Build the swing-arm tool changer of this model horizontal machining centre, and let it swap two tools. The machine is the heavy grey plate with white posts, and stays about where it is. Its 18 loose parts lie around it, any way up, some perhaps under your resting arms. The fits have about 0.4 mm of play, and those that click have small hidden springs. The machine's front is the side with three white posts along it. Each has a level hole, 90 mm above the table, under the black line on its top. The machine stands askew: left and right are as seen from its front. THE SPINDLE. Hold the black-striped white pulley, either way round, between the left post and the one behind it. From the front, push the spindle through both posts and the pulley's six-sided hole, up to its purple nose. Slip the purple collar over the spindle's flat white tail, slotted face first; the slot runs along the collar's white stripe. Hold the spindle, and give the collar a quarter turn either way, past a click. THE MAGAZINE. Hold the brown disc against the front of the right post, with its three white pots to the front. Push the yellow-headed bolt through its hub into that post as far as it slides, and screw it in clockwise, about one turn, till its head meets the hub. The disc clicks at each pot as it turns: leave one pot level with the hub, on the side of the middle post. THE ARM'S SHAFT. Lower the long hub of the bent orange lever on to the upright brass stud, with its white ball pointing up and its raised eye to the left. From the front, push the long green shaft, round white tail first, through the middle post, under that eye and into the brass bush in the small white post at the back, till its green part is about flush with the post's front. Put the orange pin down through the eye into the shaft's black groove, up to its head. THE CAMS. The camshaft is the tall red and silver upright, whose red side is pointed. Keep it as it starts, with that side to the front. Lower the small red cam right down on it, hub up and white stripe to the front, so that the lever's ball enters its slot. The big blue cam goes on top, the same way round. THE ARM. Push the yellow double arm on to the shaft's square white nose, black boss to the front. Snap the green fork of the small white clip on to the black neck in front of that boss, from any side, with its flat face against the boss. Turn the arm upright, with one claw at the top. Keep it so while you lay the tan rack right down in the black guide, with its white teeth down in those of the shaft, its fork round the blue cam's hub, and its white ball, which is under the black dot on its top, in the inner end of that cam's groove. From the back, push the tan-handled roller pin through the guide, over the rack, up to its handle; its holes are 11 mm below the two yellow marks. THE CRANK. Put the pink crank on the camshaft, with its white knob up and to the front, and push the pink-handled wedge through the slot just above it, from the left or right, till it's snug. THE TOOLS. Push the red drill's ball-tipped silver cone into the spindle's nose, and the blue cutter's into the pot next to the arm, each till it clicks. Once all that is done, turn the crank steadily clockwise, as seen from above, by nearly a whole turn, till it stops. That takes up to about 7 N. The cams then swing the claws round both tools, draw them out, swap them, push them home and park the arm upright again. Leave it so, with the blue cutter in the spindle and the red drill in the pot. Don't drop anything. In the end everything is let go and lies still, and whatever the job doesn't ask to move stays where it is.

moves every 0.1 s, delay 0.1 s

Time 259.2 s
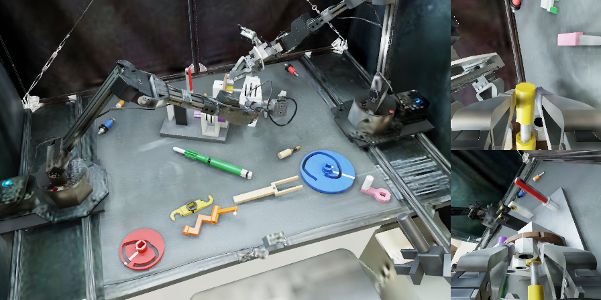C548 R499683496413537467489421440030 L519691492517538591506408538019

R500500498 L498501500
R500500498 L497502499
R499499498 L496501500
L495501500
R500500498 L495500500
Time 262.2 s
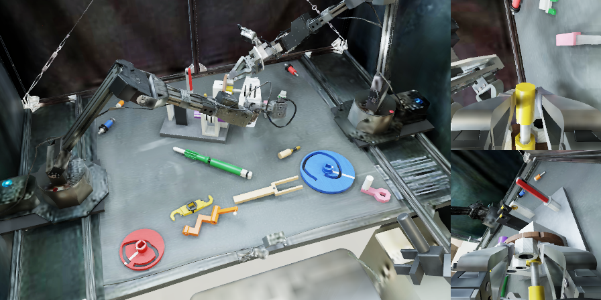C548 R499683495413536467490421440030 L519691491518538591506408538019

L502501497
L503501497
L502501498
L503501498
L503501498
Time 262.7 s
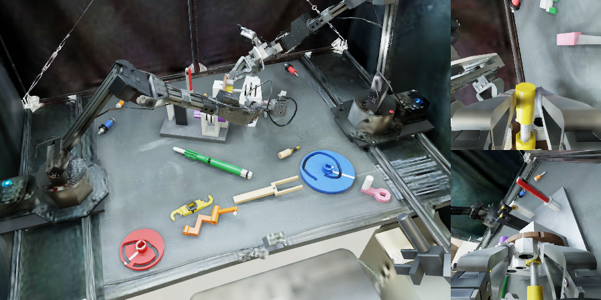C548 R499683495413536467490420440030 L519691491517539591506408539019

L502502498
L502502498
L502502498
L502502498
L502502498
L502502498
L503501498
L503501498
L503500498
L503501498
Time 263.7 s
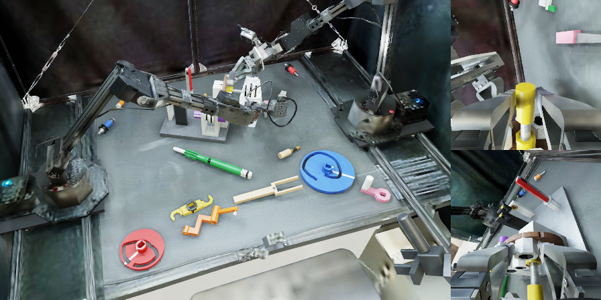C548 R499684495413537467489420440030 L519692491516539591507408538019

L503501498
L503500498
L503500498
L503500498
L503500498
L503499499
L503499499
L502500498
L502499498
L502499498
L502499498
L502499498
L502499498
L502499499
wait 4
L500499499
L499499500
L497499500
L496500500
L495499500
L494498500
L494499500
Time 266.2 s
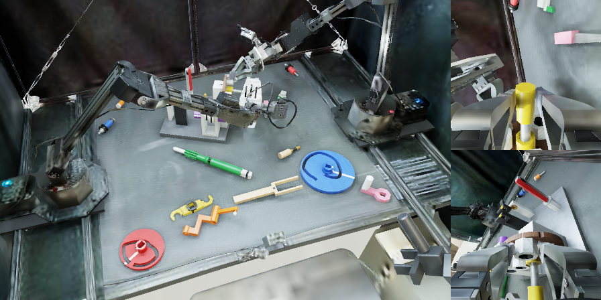C548 R499684495413537467489420440030 L519692491517538591509408537019

L495499501
L495499501
L495499501
L495499501
L495499500
L496498500
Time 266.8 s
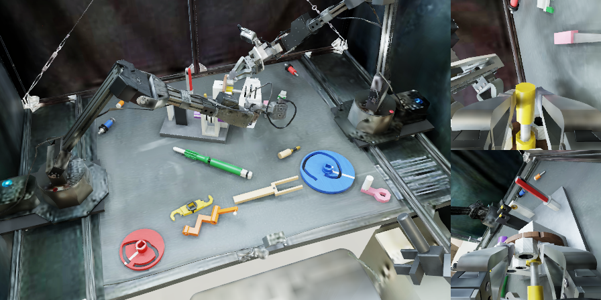C548 R499684495413537467489420440030 L518692490517538591508408537019

L497499501
L497499501
L497499501
L497499501
L497499501
L497500501
L497499501
L500500500
L500500500500500500500
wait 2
L500500501
L499500502500499500500
L499500503
L498500504500498500500
L498500504
L498500504
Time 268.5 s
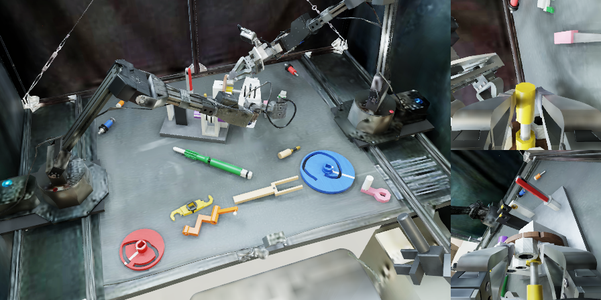C548 R499684495413537467489420440030 L518692490517539591507408538019

L498500504
L498501503
L498501503
L499500504
L499500504
L498500504
L498500504
L498501504
L497501505501498501500
L497501506
L497501506501497501500
L497501506
L497502506
L497501506
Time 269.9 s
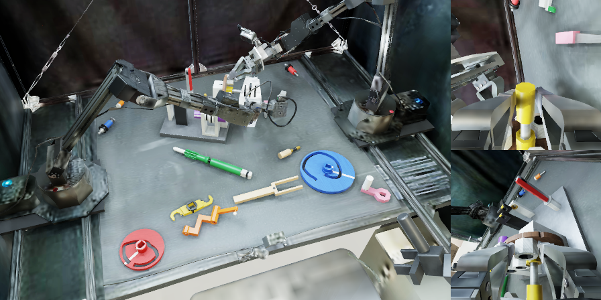C548 R499684495413536467489420440030 L518691490516539591505408539019

L497502506
L497502505
L497502505
L497502505
L497502505
L498502505
L498503505501498503500
L498503505501499503500
L498502504
L499502504
L498502505
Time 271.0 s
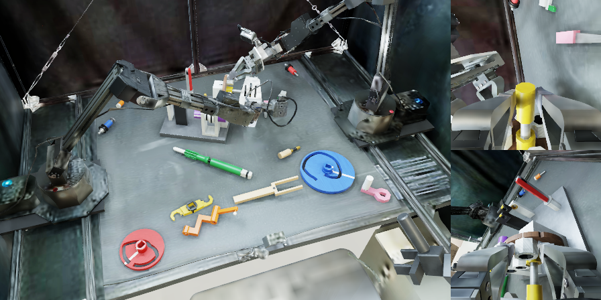C548 R499684495413536467489420440030 L518691490515539591505408539019

L498502505
L498502505
L498502505
L498502505
L497503506501498502500
L497502507501498502500
L498503507501498502500
L497503506501498502500
L497503506501499502500
L497503506502499503500
L497504506501499503500
L498503506501499503500
L497503507501499502500
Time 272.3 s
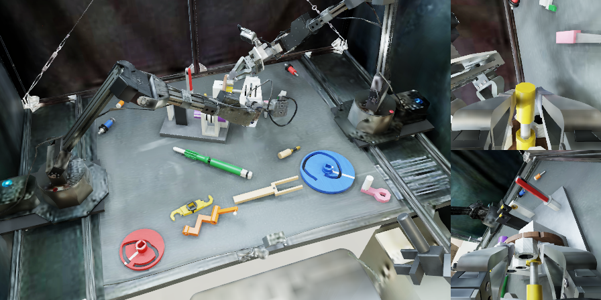C548 R499684495413537467489420440030 L518691491515539591505408539019

L497503507
L497503507501499502500
L497503507501499502500
L497503507501499502500
L497503507501499502500
L497503507501499502500
L498502506
L498502506
L498502505
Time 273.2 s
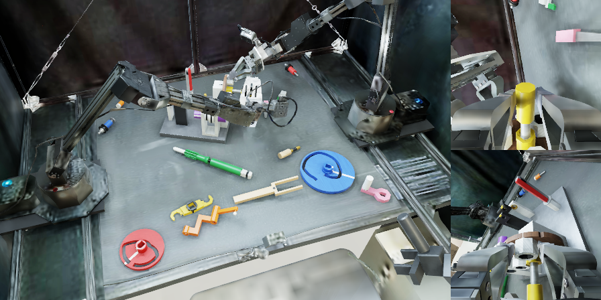C548 R499684495413537467489421440030 L518692491514539591506408538019

L498502505
L498501505
L497502505
L497502505
L498501505
L498501505
L497502505
L497502505
L498501505
R500501500 L498501504
R500501501 L499502504
R500501501 L500502504500501500500
R500502501 L500502503
R499502501 L501502503500502500500
R499502500 L502502501
L503501498501503499500
L504501498501503499500
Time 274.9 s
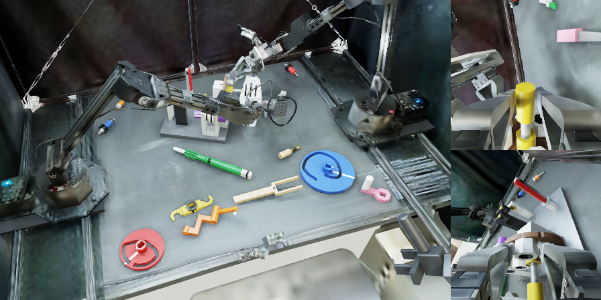C548 R499684496413537467489421440030 L518692492514539591506408538019

R499501499 L503502498
R499501499 L503501498
L503501498
L502501498
L502501498
L502501498
L502500498
L502500498
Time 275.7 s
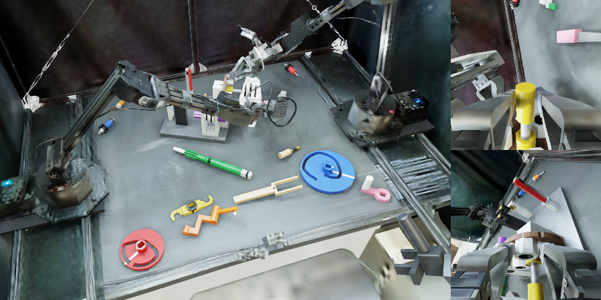C548 R499684496413537467489420441030 L518692492515538591506408538019

L502500498
L502499498
L502499498
L501499499
L501499499
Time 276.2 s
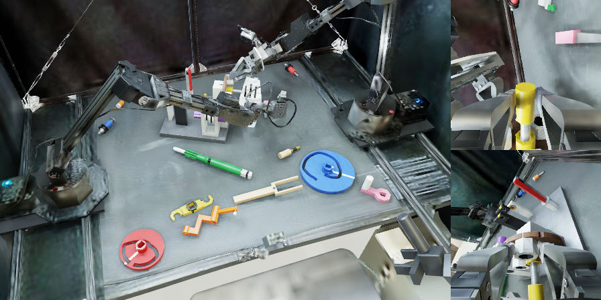C548 R499684496413537467489421440030 L519693492516538591506408538019

L501499499
L501499499
L501499499
L501499499
L501499499
L501499499
L501499499
L501499499
L501499499
L501499499
L501499499
L501499499
L500499499
L498499500
L497499500
L496499500
L495501501
L494501502
L494501502
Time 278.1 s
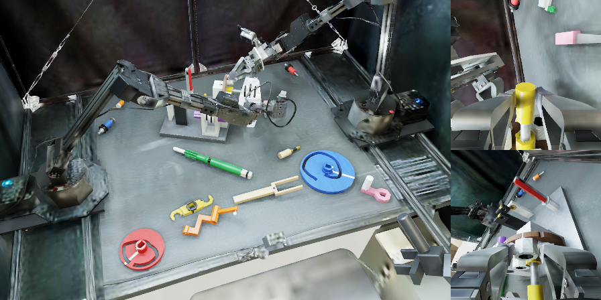C548 R499684496413537467489421440030 L519692492518538591506408538019

L493501502
L500500500500500500500
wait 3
L499500500
R500500500 L497500501
L496500501
L495499501500499501500
L495500501
L495500501
L496500501
L497500501
L497500501
L497500501
L497500501
L497500501
L497500500
L497499501
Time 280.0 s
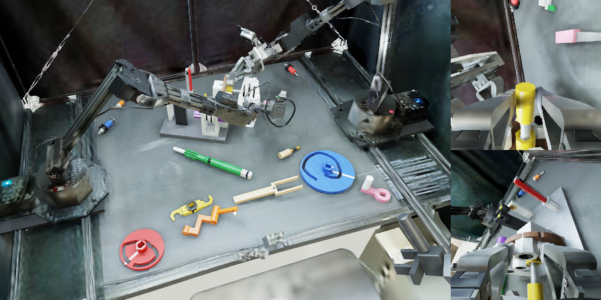C548 R499684496413537467489421440030 L518692492517538591506408538019

L498500501
hold
L497500500
L495500501
L494499500
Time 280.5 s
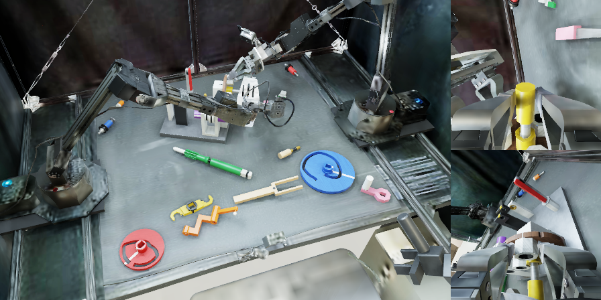C548 R499684496413537467489421440030 L516692492516539591507408538019

L495500500
L497499500
hold
hold
hold
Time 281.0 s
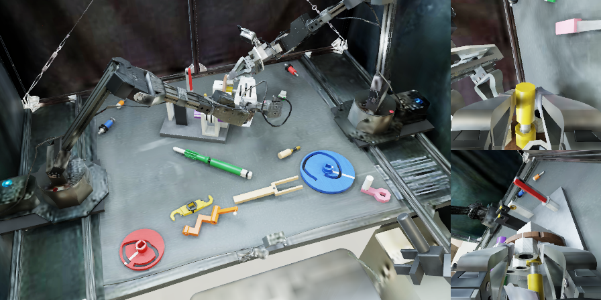C548 R499684496413537467489420440030 L515692492517539591507408538019

hold
R500499500 L499500501
hold
L499501502
L498501503
L498501503
L499501503
L499500503
L499500503
L499500503
L498501503
L498501503
L499501502
L499501502
L499501502
L499501502
L499501502
L499501502
L499501502
L499501502
L499501502
L499500502
L499500502
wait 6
L499500501
R500499501 L498500500
L498500500
L497500499
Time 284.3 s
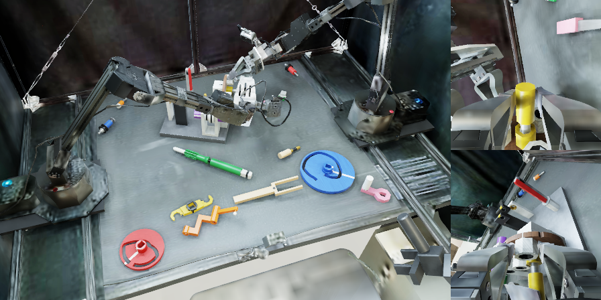C548 R499684496413537467489421440030 L515692493517538591506408538019

L497500499
L498500500
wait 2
L498499499
L497499499
L498499499
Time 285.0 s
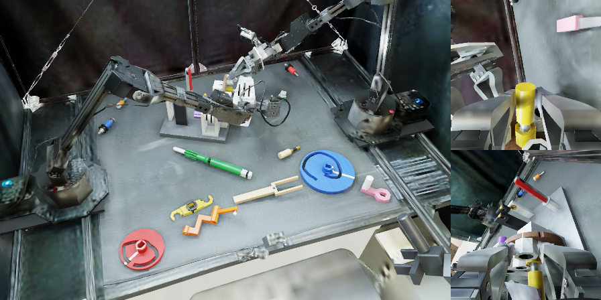C548 R499684496413537467489421440030 L514692493517538591506408538019

hold
hold
hold
R500501500
R500501501
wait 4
L499500499
L499500499
L499501500
L499500500
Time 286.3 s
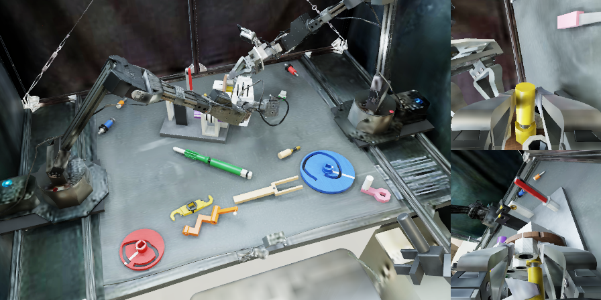C548 R499684496413537467490421440030 L513692493517538591506408538019

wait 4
L500500500
hold
hold
hold
R501500500 L501500500
hold
R501500500500500500514 L501500500500500500514
R501500500500500500512 L502500500500500500512
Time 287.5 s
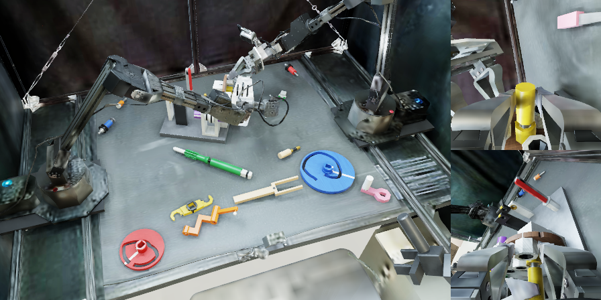C548 R499684496413536467490420440033 L513692493517538591506408538023

R501500499500500500508 L503500499500501500508
L505500497
L507500496
L508499495
L507500495
L507500495
R502501499 L507500495
R502501499 L507500495
R505499501 L506497489
R508497502 L505494484
R512495504 L503491479
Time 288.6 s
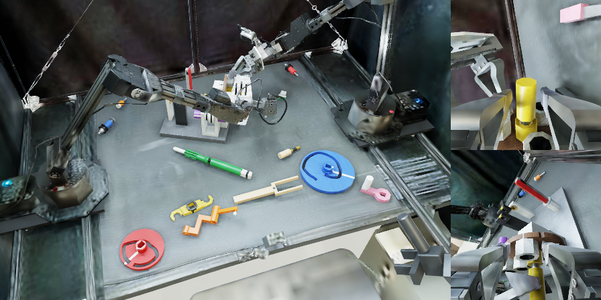C548 R500683496413536467490421440041 L511692494515539591505408538030

R515493505 L504490473
R516493505 L504489470
R517494504 L503489470
R516494504 L502490471
R516494503 L501491472
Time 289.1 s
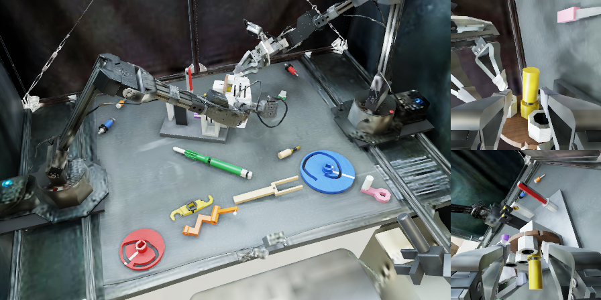C548 R506679499413536467490421440041 L510687484515538591506408538030

R519497500503500497495 L498497465498500494530
R523501496507500495495 L495502459496497487530
R520504495506500495500 L498503464496498488518
R515505495509500493500 L497505462495498488500
R511507496511501492500 L493506460494497487500
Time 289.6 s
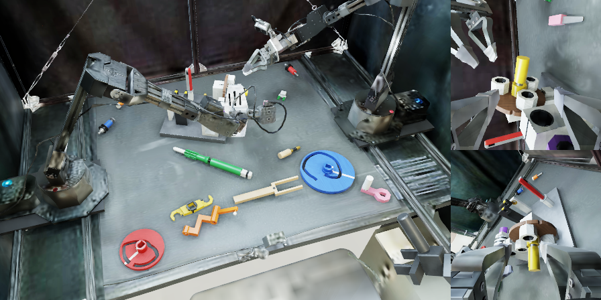C548 R512679498415543470487427433037 L507686472517541590490410543060

R508507496510501493500 L495506465495497489500
R506507493512500493500 L495506461495498489500
R505507493514500492500 L493507459495496487500
R504505494512500493500 L493506464495497489500
R504506494513500494500 L493507462495497489500
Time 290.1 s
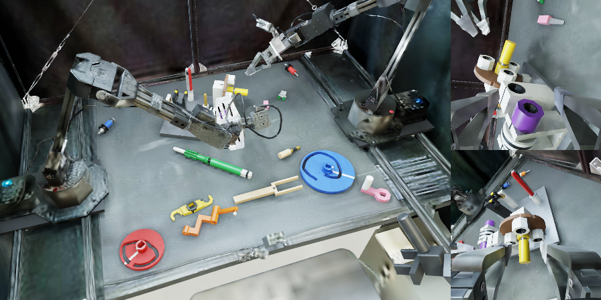C548 R514680498419555481480443420037 L503688458519545587469418549060

R504507496515501494500 L491508460494496488500
R503506495513501495500 L493507463495497490500
R504506495514501495500 L493508461495497490500
R505506496515501495500 L491508459495495488500
R504505497514501496500 L491508462496496490500
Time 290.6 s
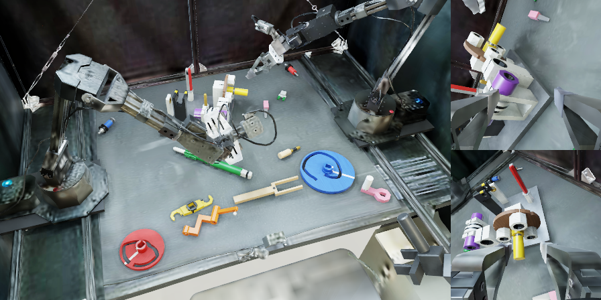C548 R515681497423563496475463410037 L498689444520549585449431551060

R503506497515501497500 L491508460495496490500
R503506498516501498500 L490508459494495489500
R503505497515501499500 L491508462495496490500
R504505497514501500500 L490509460496496491500
R504505498515500500500 L488510458495495490500
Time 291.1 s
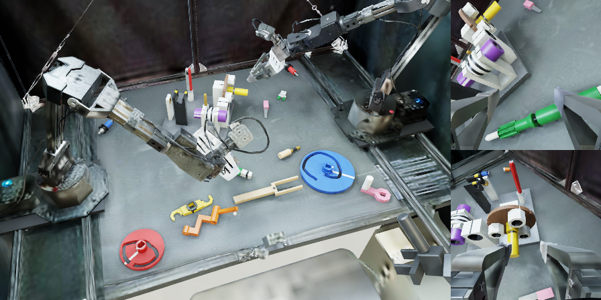C548 R516682496424564511473484405037 L494691429521553582433446551060

R503505498515500500500 L489509460496495491500
R503505497515500501500 L488508459495495491500
R503506497516499502500 L488509458495494491500
R503504497515499503500 L488509460496494491500
R502504497516497504500 L488509458496494491500
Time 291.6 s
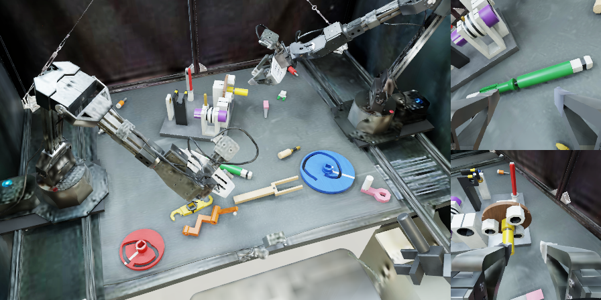C548 R517683496422558525472504404037 L488693413521556580419464546060

R502504497516497504500 L488509457496494491500
R502505496515497504500 L489509457496495492500
R502505495514496505500 L490510456497494492500
R503505495513496506500 L489511455497493492500
R503505496513496506500 L489512456497494492500
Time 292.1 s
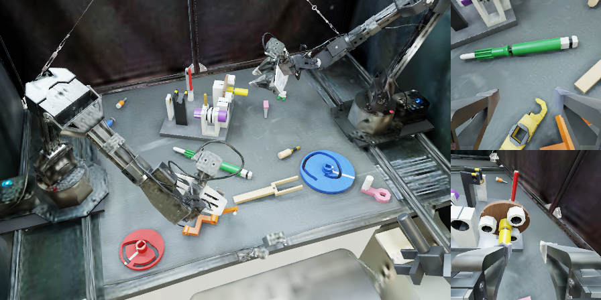C548 R518683495417545534475523406037 L482695397520559578409482537060

R502504494513495507500 L488513456497494492500
R502504494512494508500 L488513456497493492500
R502505493510494507500 L488513458498494493500
R502505492509493508500 L487514457499494493500
R502504490508492509500 L486516458499494493500
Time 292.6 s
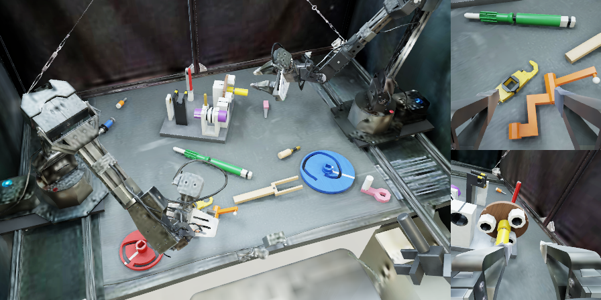C548 R518683495411529535477537410037 L477697380519562576403499525060

R503504490506492509500 L487515462499495494500
R503504491504492510500 L491517473500497497500
R505505491503490511500 L494519483
R504507491500490512500 L496518490
R504509491497490512500 L498516494
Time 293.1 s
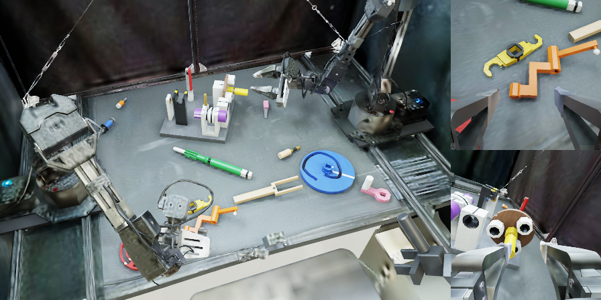C548 R518684492404510525481541411037 L473702371518562576402506518060

R502512491495491510500 L498514494
R501514492494492508500 L499512495
R499514495495495505500 L499510495
R498511496496497503500 L498509495
R496509497497498501500 L498509495
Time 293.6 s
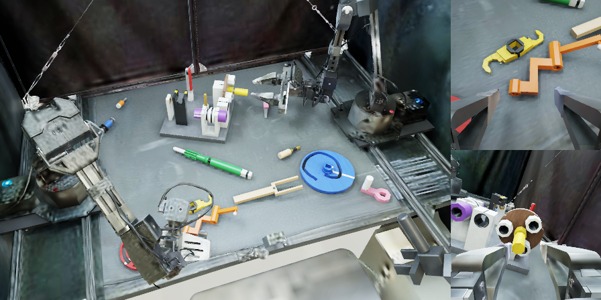C548 R518689490401501517485536408037 L473703371518562576402506518060

R497507498 L498508495
R498505498 L498508495
R498504499 L498508495
R498505499 L498508495
R499504499 L499506496
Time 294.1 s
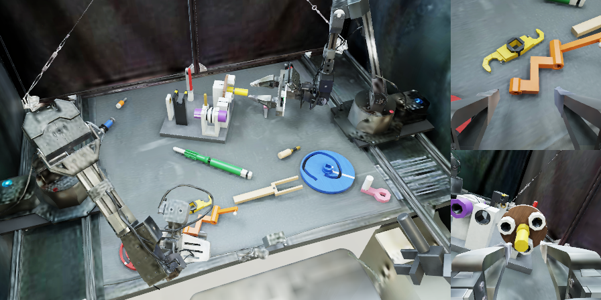C548 R516691490401502516486536408037 L473705370518562577402505519060

R499504499 L500503497
R499504499
R500502498
R501501498
R501501498
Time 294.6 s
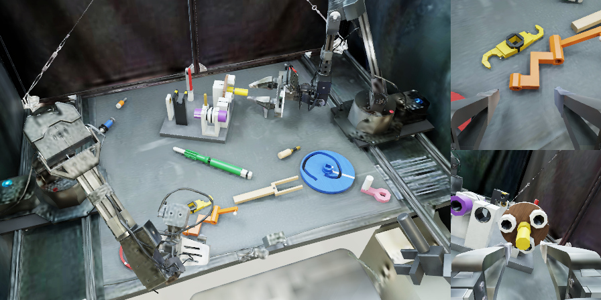C548 R515692490401501516485536408037 L473705370518562577402505519060

R501501498
R501501498
R501500498
R502501498
R501500498
R501500498
R501500498
R501500498
R501500498
R501501498
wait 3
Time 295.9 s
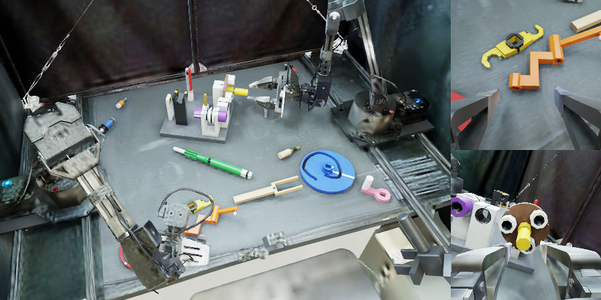C548 R515692490401501516486535407037 L473705370518562577402505520060

hold
hold
R499500500
R496500501501500500500
R491500502503500500500
R488500502504500500500
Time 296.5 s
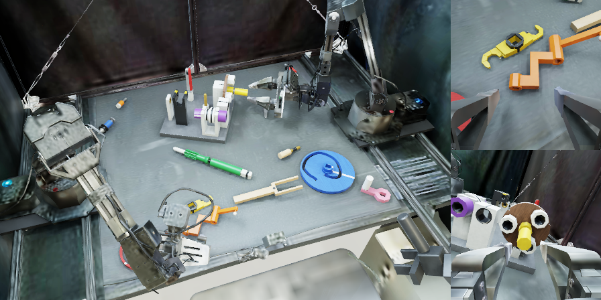C548 R514692490401501515486534407037 L473705370518562577402505520060

R490500501503500500500
R492500501503500499500
R492499502503500499500
R490499501504499500500
R491497501503500501500
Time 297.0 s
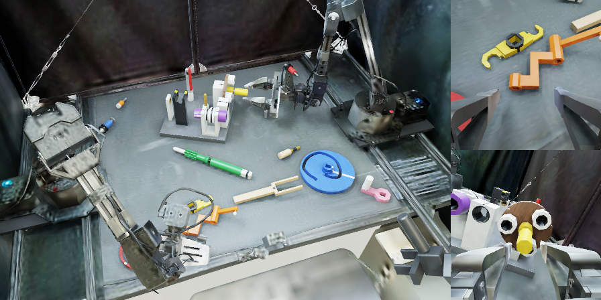C548 R511693490401502515487538408037 L473705370518562577402505520060

R492497501503500501500
R494499501
R495499500
R497499500
R497499500
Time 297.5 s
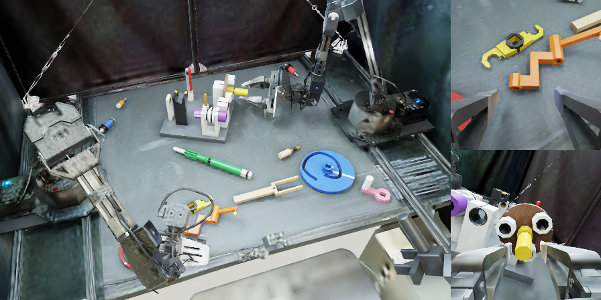C548 R509692491401501515486539409037 L473705370518562577402505520060

R498499500
R498499500
R498499500
R498499500
R498499500
R498499500
R498499500
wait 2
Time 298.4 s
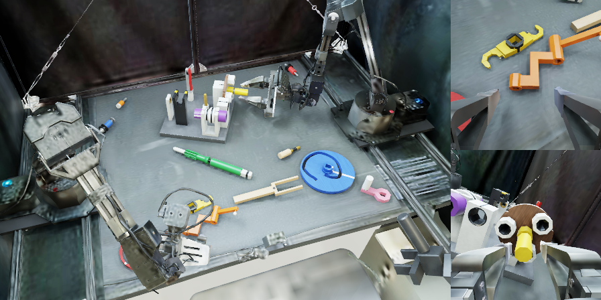C548 R508692491401501515486540409037 L473705370518562577402505520060

R500499500501500500464
R500499500501500499464
R500499500500500500478
R500500500500500500482
R500500500500500500482
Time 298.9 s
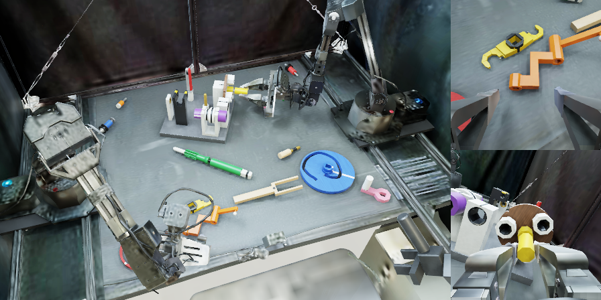C548 R508692491401501515487541410020 L473705370518562577402505520060

R500500500500500500482
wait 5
R498500500
R496500500483500503490
R496500500466500505490
R497499500456500507490
R499499500455500507490
R499498501455500508490
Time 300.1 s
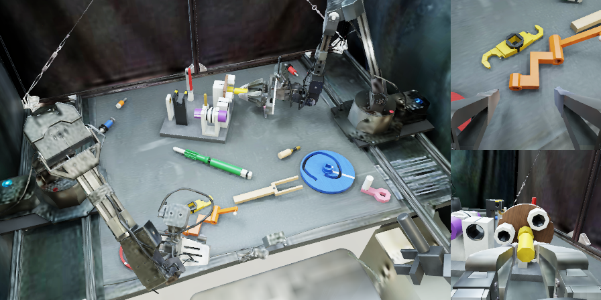C548 R508692490401501515485486402020 L473705370518562577402505520060

R499498500455500508490
R499498500455500507490
R500499501455500507490
R498499501456500508490
R497499502456500508490
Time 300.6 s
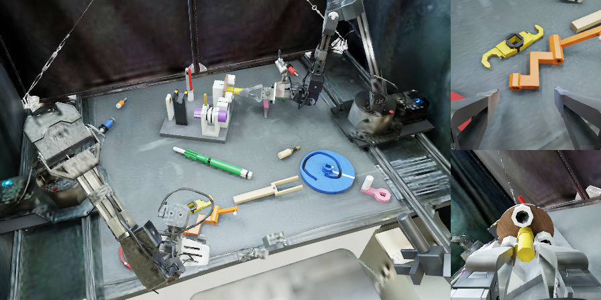C548 R508692490401500515490428432020 L473705370518562577402505520060

R497499501456500508490
R498499502455500507490
R498499502472500504490
R499500502489500502490
R500499502
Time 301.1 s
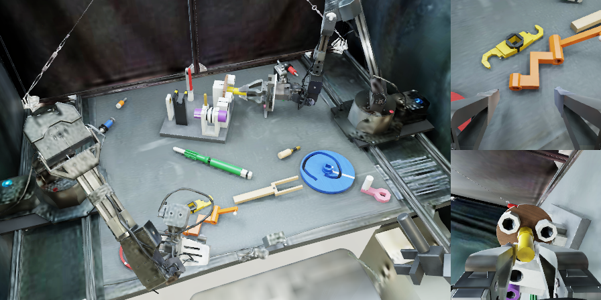C548 R507691490401499516497402478020 L473705370518562577402505520060

R500499502
R500500500
hold
hold
hold
hold
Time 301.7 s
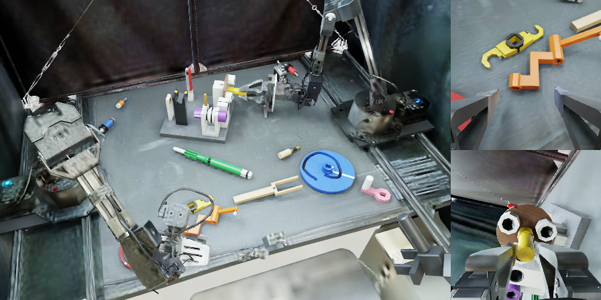C548 R507691490401499516498402478020 L473705370518562577402505520060

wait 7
R500500500500500499514
R500500500500500499514
R500499500500500500512
R500498500
R500498499
hold
